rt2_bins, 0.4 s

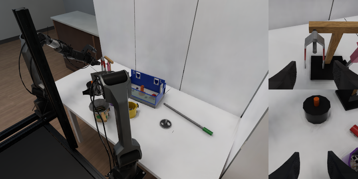R 218 120 129, 33 67 -67, 88 -47 -4, 41. L 424 337 158, 79 -21 -57, -25 -97 0, 55. Camera -252 -534 764, 61 48 -63, 62 -78 0

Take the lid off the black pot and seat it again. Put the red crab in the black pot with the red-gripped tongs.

0 163 187 105 159 105 126 148 128 128 128 128 128 128 118
